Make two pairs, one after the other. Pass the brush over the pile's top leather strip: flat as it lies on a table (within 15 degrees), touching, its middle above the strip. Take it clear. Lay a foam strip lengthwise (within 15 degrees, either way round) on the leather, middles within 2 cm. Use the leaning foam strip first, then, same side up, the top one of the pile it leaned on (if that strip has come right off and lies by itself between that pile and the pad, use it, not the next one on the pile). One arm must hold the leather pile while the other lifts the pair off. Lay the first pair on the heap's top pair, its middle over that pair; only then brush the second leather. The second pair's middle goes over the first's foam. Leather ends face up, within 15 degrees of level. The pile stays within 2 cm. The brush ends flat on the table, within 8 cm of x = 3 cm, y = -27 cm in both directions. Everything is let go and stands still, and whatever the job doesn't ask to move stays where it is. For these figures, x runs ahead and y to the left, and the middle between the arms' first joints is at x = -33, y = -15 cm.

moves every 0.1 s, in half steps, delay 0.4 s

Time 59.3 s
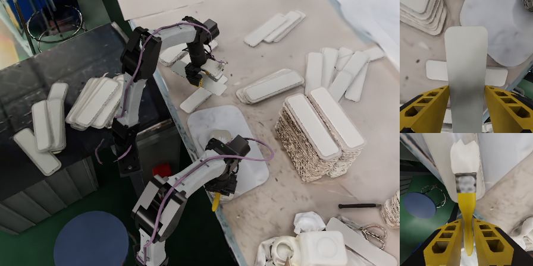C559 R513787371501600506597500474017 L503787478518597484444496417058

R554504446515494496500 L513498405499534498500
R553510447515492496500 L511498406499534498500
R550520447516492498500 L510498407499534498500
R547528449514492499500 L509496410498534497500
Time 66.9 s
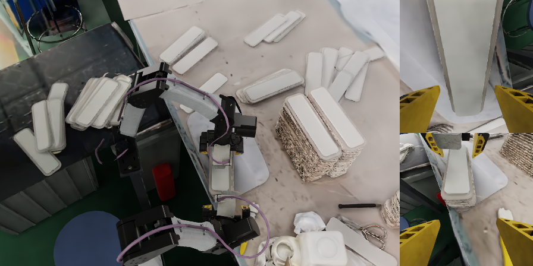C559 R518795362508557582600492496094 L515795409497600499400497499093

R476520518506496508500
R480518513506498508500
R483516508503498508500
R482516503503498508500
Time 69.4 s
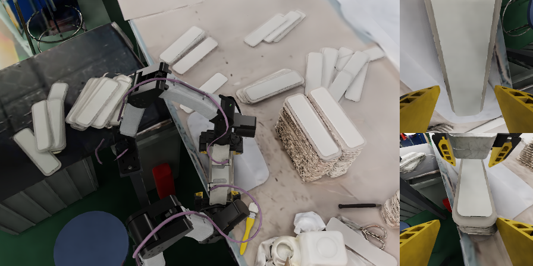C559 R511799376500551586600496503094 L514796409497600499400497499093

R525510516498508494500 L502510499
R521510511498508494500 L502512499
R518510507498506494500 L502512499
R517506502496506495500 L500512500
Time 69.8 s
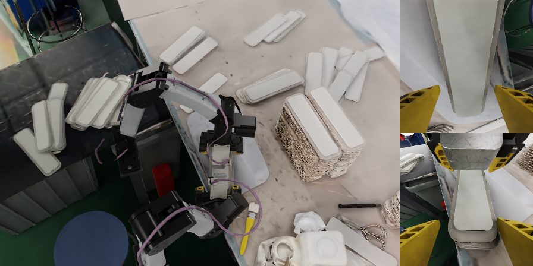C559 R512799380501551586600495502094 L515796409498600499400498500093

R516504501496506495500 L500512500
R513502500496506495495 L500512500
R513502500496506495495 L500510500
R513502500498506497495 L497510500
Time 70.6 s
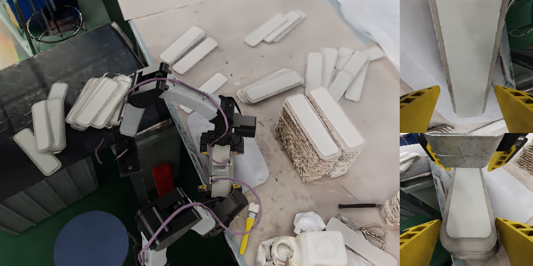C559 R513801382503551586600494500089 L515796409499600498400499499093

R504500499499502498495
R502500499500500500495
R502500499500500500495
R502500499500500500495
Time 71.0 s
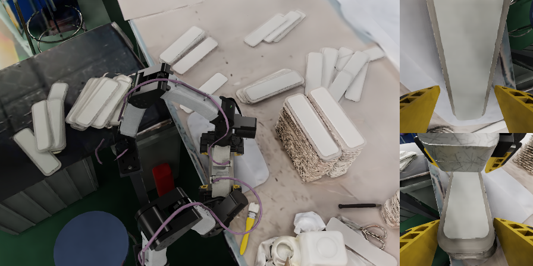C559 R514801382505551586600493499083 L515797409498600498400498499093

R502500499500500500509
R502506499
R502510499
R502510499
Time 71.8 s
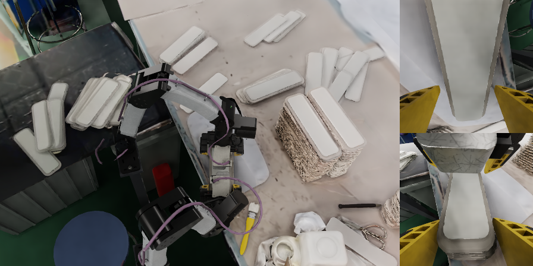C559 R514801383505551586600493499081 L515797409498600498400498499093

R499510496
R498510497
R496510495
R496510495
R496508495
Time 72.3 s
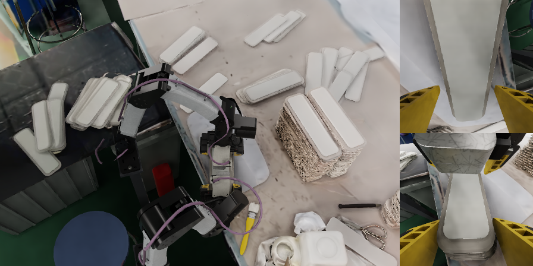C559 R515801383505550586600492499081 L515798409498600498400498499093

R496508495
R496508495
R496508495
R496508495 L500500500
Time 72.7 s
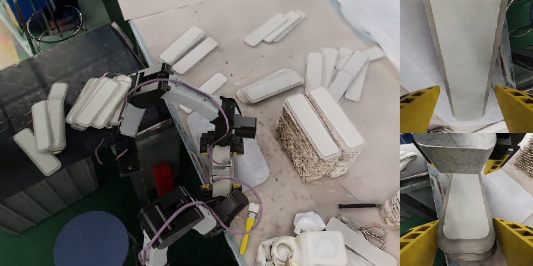C559 R515801383505550587600492499081 L515798409498600498400498499093

R495508496 L500502500
R495508496
R495506496
R498506497
R498504497
R498504497
R496504498
R496504498
R498504497
R498504497
R498504497
R496504498
R498504497
R498504497
R498504497
R496504498 L500502500
R496504498
R498504497
R498504497
R498504497
R497504500
R496504498
R496504498
R498504497
R499504498
R499502498
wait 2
R497502500
R499502498 L500500500500498500495
R499502498 L500500500500498500495
L500500500500498500494
L500500500500498500494
L500500500500498500494
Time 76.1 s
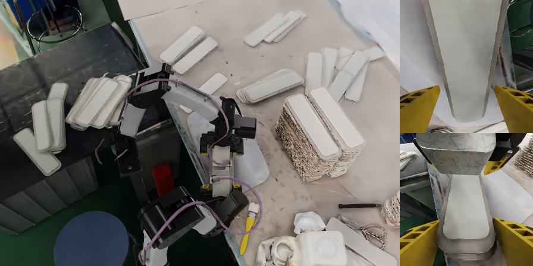C559 R515801383505550587600491499081 L515798409498600498400498499093

L500500500500500500494
L500500500500500500494
L500500500500500500494
L500500500500500500494
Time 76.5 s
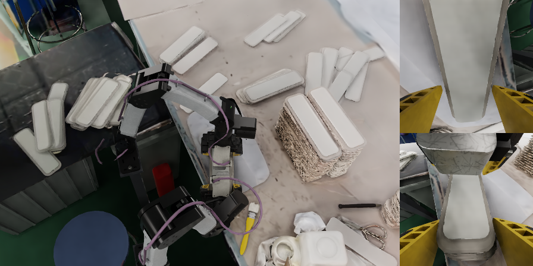C559 R515801383505550587600491499081 L515798409498600498400498498084

L502500499500500500494
L502500499500500500494
L502500499500500500495
L502498499500500500495
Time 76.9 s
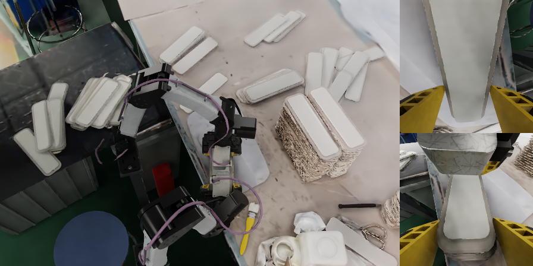C559 R515801383505550587600491499081 L515798409498600498400498498077

L502496499502500499507
L503492500
L501482502
L501474504
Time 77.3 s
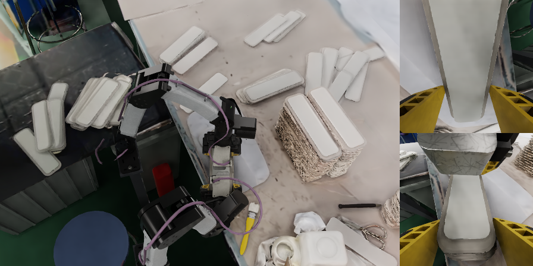C559 R515801383505550587600491499081 L515798409498600498400498498075

L502470519
L503466533
L504470532
L506470531
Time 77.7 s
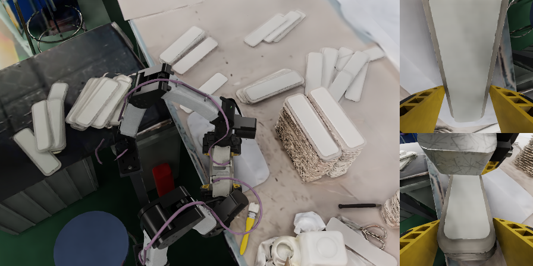C559 R515801383505550587600491499081 L515798409498600498400497498075

L507470525501506494500
L509470526501506494500
L509470526501506494500
L509470516501506494500
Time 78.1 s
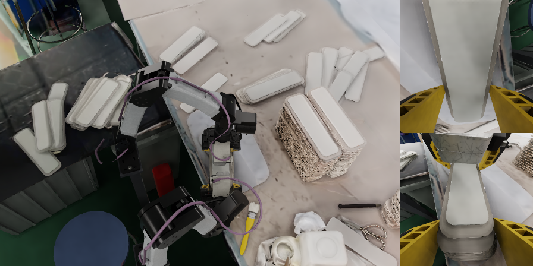C559 R515801383505550587600491499081 L515797412496600498400496495075

L508472514501506494500
L507472515501506494500
L507472520501506494500
L507472520501504494500
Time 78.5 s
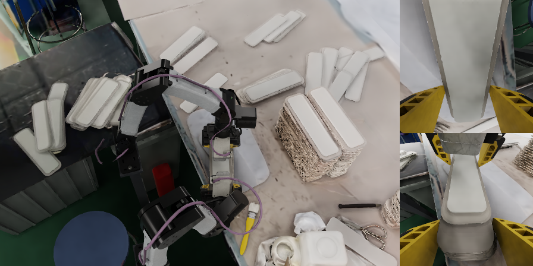C559 R515801383505550587600491499081 L515797416495600498400495495075

L510472513501506494500
L508472507501506494500
L508474504501506494500
L507476502501504494500
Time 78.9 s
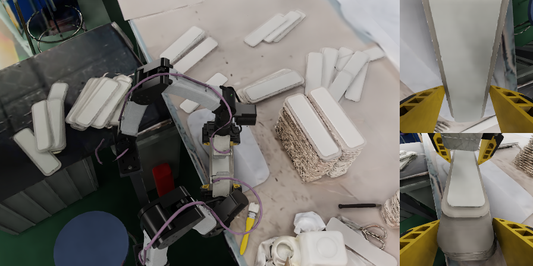C559 R515801383505550587600491499081 L515796419495600498400495496075

L507476502501504494500
L507476502501504494500
L507476502501504494500
L504480502
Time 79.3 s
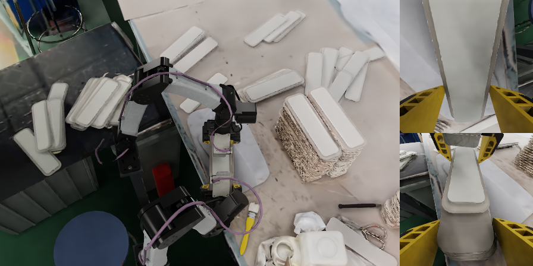C559 R515801383505550587600491499081 L515796419495600498400495496075

L502484503
L501492502
hold
hold
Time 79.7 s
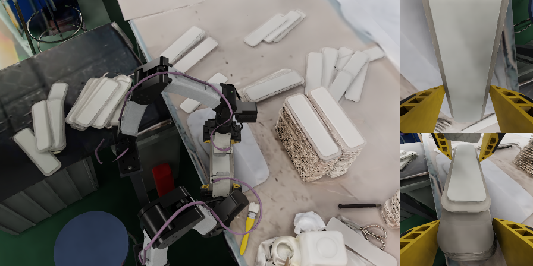C559 R515801383505550587600491499081 L515795420496600498400496498075

hold
R497502500498502501507 L499498526
L498492550
L485490572500488500500
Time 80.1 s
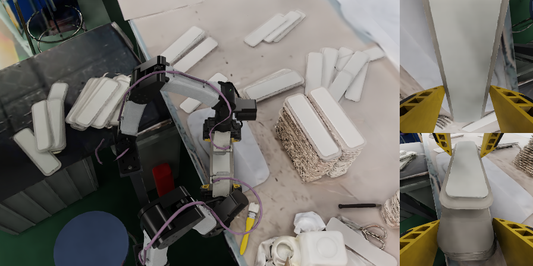C559 R515801383505550587600491499081 L516793420498600498400497498075

L472488579500478500500
L467490563500476500500
R500500497 L450498556498470504500
R500498497 L437506553498466507500
L442510542498468507500
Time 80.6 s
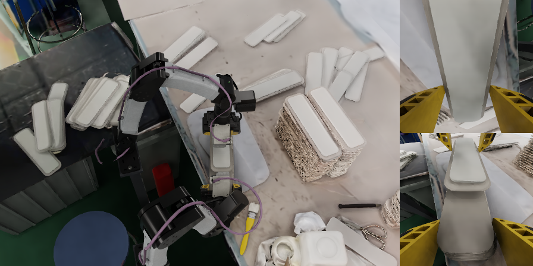C559 R515801383505550587600491499081 L515792428498600498400498493075

R502496499500502500500 L441508545496464505500
R502494499 L441508545495460504500
R502494499 L451510532495466504500
R502494499502502499514 L448510537495462504500
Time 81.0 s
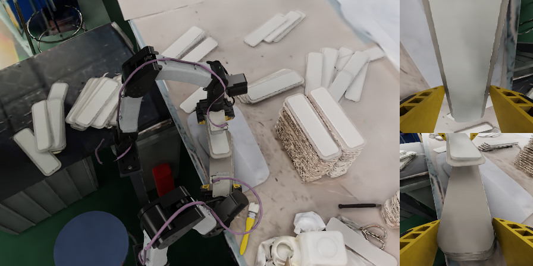C559 R515801383505550587600491499081 L509789439500600498402499478075

R502494499502502499514 L445510540495458504500
R502488503503500498509 L455510527495466504500
R511472514510498493500 L453508534497462502500
R513472513510498493500 L450508536496458501500
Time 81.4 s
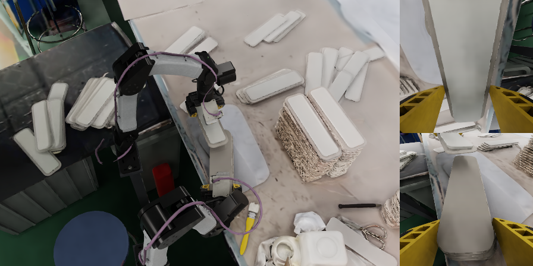C559 R515802383505551586600491499083 L501789447499600498408499460075

R514470515510498490500 L438510545494452502500
R514468515510498490500 L434510553494446502500
R514466515512498489500 L438510547494446502500
R515462516510496487500 L439510542492446503500
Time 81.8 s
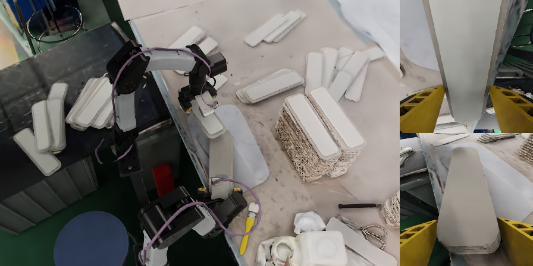C559 R514804381505554584600494498094 L495788453500600498417498444075

R514452515512496486500 L439510542491446502500
R510442513512496486500 L440510543493446500500
R512430516513496485500 L443508544493446500500
R516422518515496483500 L447508543493448500500
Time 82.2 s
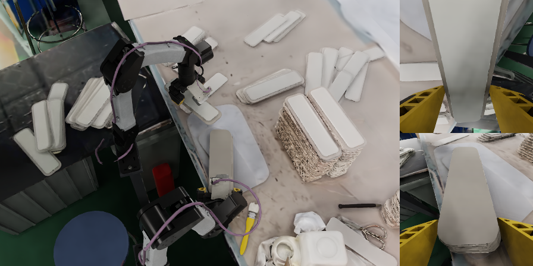C559 R513804381505554584600495497094 L487788462501600498433499426075

R519422518515494481500 L448506544493446500500
R525424519515494481500 L452506549493446500500
R528424507517494479500 L450510546492446499500
R528422497517494477500 L447516543490446500500
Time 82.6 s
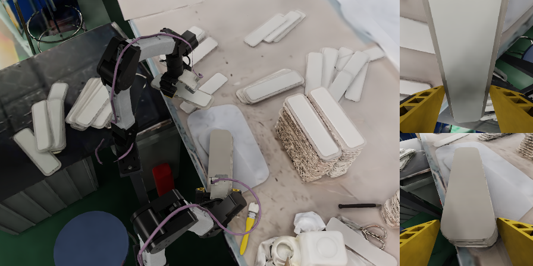C559 R512802380504556583600498496094 L478788471501600497456498410075

R529426483511494479500 L440520533490446500500
R526430478505494481500 L437518530492446499500
R526438478499494483500 L433520518492446499500
R530442477495494484500 L431522512492446499500
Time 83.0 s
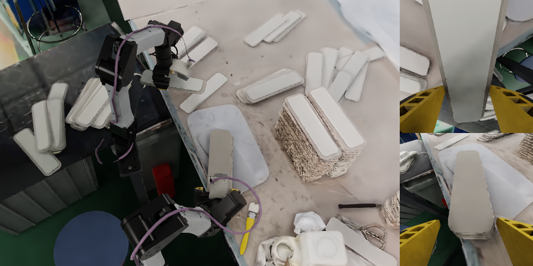C559 R511798378504557582600500495094 L468787480502600498486498401075

R537448479492496483500 L429524499492446499500
R544452479488498484500 L426528489492446499500
R545458480488500484500 L424528480493446498500
R550460480487500483500 L425522481496446498500
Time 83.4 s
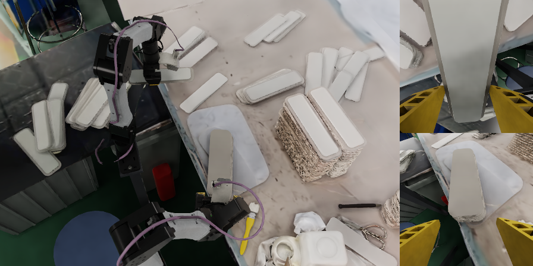C559 R512794371506561579600502491094 L457787486503600497513497401075

R550464480485500484500 L425518484499446496500
R553466480485500484500 L423518485500446497500
R554472482486500485495 L422522484498446497500
R554478482485500487495 L423522485499448498500
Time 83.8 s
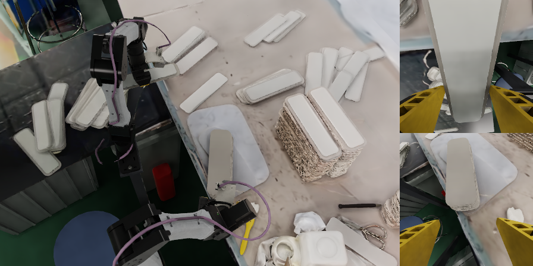C559 R515792365505570571599505488094 L445789485503600494540493409075

R548480491491498484494 L452518489500462497500
R550478492491498484494 L450522488500464497500
R551478491491498484494 L443524488499462498500
R553476497494498482494 L452524489499466498500
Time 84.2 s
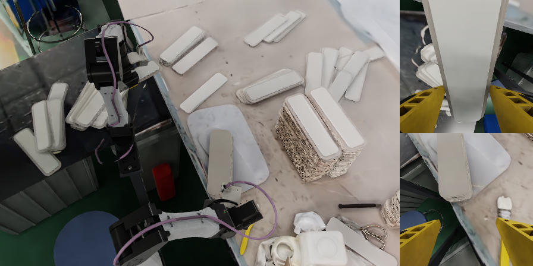C559 R518792360505578562598506484091 L431790484505600495564493424075

R556476495494498482494 L444534490499464498500
R555478493492498483494 L443546488498464497500
R556478495494498482494 L449550486495468496500
R556478495494498482494 L447564487495472496500
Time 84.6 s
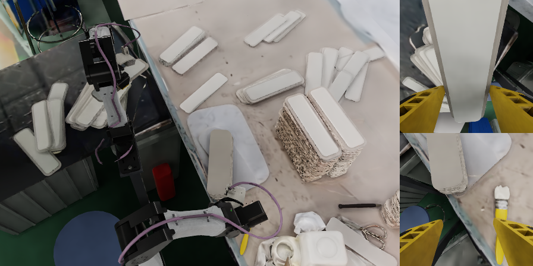C559 R520793356503584554598508480083 L421791483506600497578493438075

R555480493494498482494 L452576489495478496500
R558478493492498483494 L449582489496482498500
R558480491492498483494 L450590490498488497500
R560480492494498482494 L458588494
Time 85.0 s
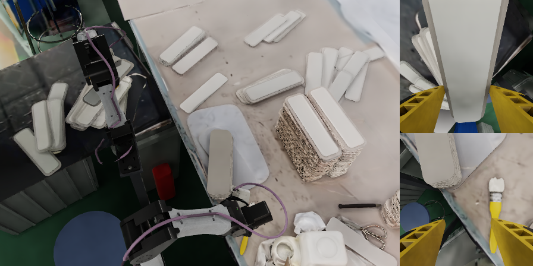C559 R522793353503588546597509477074 L411794482506600499588494453075

R556482495495498484494 L466584495
R553482497497496482494 L475574497
R552480506501494482494 L486556498
R552480503501496482494 L495550496
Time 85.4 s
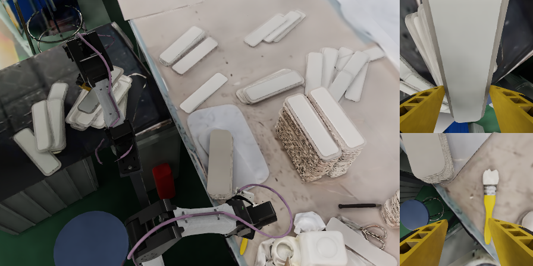C559 R525794350502592540596509474067 L404802480507600498592492462075

R555480503501496482494 L501550494
R555482503501496482494 L504552492
R555482503501496482494 L504552489
R554482504501494482494 L507548490
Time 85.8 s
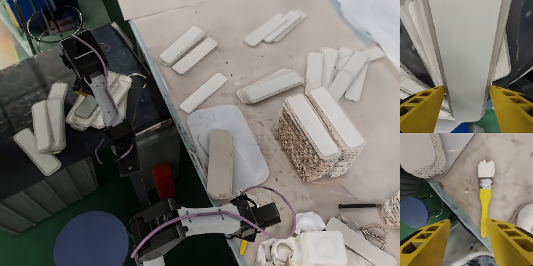C559 R526795346501594533596509472057 L398811480507600499593493463075

R552480508504494482494 L506542488
R553480507503494480494 L509536488
R554482504501494482494 L509532488
R554482504501494482494 L510532487495500496500
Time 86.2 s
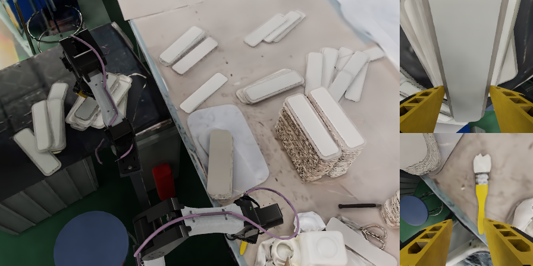C559 R528795344501595530595509470050 L397815481506600499592494462075

R552482508504494482494 L511530484495500496500
R548482511505494481495 L512530483495500496500
R547482515508492481500 L512528483494500495500
R548482516510492480500 L511528484494500495500
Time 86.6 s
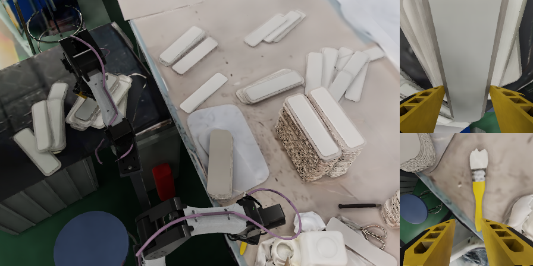C559 R529795343500596526595508469041 L397817481506600500592495462075

R548482516510492480500 L509522488495500496500
R547480519510492480500 L507514492
R543482517508494481500 L503504498
R531488514507496487500
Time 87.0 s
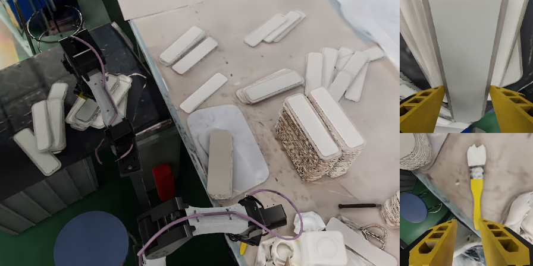C559 R530796342500597525594508468035 L397818481506600499592494462075

R518494511507498492500
R509498508505498496500
R502500506
hold
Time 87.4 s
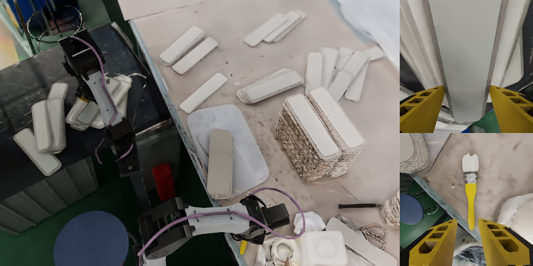C559 R533794342503597526595505470035 L398820479508600498592492462075

hold
hold
hold
hold
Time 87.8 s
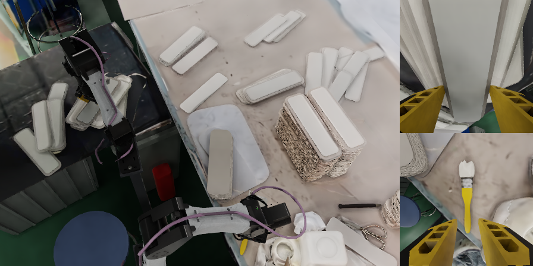C559 R535793343507596528596501472035 L398820479507600498592492462075

L500500500500500500515
L500500500500500500515
L500500500500500500510
hold
hold
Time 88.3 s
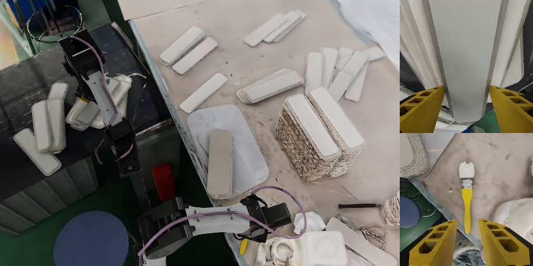C559 R535793344507596529596502472035 L398820479507600498592492462077

hold
L504478499
L507454500
L534424499
L558396503
L589388508508502501500
L607398499508504497500
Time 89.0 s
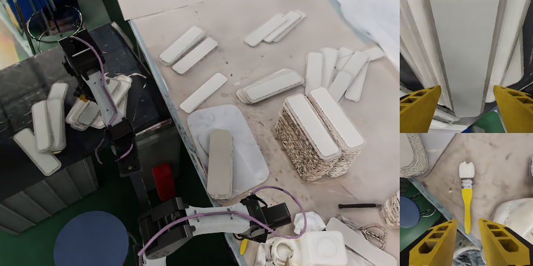C559 R535793344507596529596502472035 L398820479508600497592491462089

L607422489507502492500
L597440486506500491500
L589448488506498491500
L587454492507498492500
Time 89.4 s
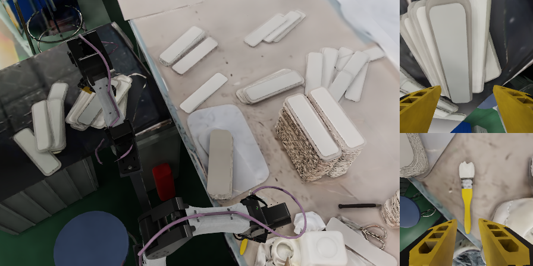C559 R535793344507596529596502472035 L407807481506600500591495458089

L589458495510500493500
L590462496510500493500
L592468498510500493495
L591474501511498492495
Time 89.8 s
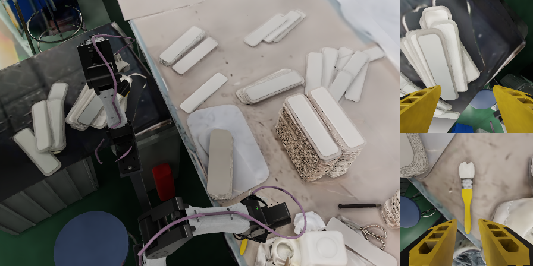C559 R535793344507596529596502472035 L421799479508600502589494454089

L590478499512498493500
L590482502514498492500
L590484509517498492500
L591486514517498492500
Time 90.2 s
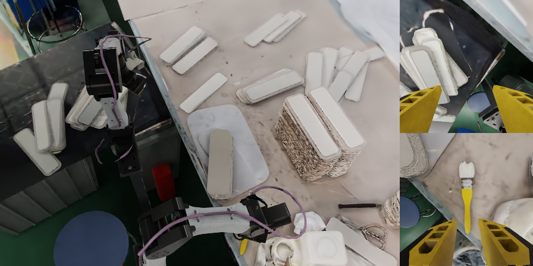C559 R535793344507596529596502472035 L435794479511599506586493449088

L592486515518498491495
L592484518520498493495
L590486519520496493495
L590486519520496493500
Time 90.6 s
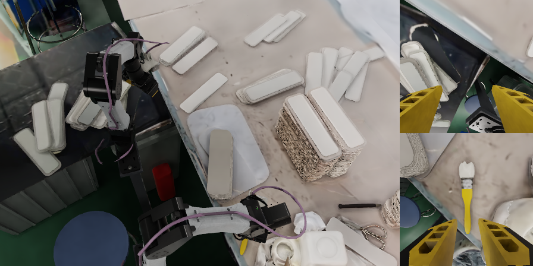C559 R535793344507596529596502472035 L450793476513599507583493445085

L590486522520496493500
L589488525520496493500
L593486530520496493500
L598480536521496491500
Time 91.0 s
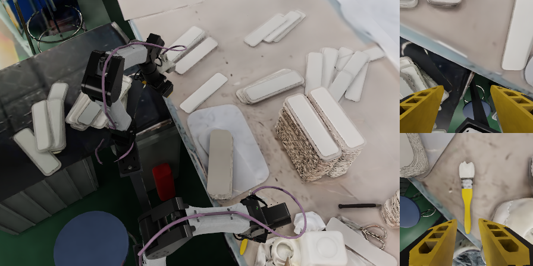C559 R535793344507596529596502472035 L467792475517598511579493440079

L602476538523496490500
L596474537523496490500
L587476534521494491500
L574476534518494491500
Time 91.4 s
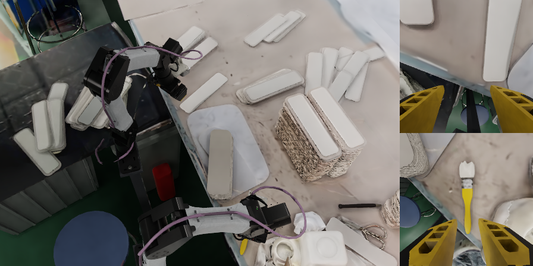C559 R535793344507596529596502472035 L480794473519597512577493437079

L563476533518494491500
L554476532517494492500
L542476528515494493500
L539476528514494492500
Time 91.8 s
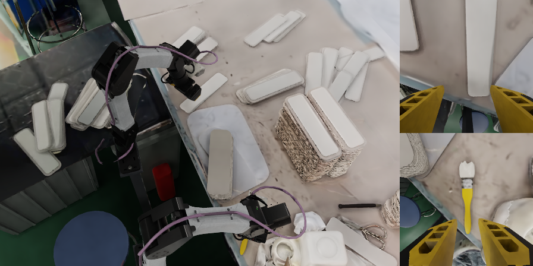C559 R535793344507596529596502472035 L493794473520597516575495434079

L533478527512494493500
L536478528512496493500
L538478526512496493500
L538478524512496493500
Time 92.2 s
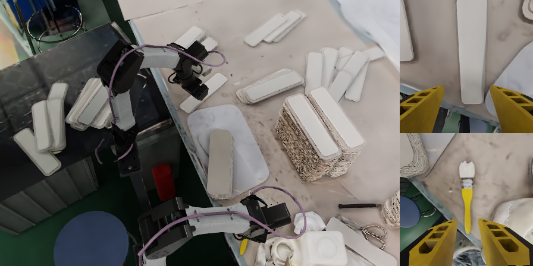C559 R535793344507596529596502472035 L499794474521596518575496434079

L538476524512496493500
L534476525512496493500
L527478525511496494500
L519478525511496494500
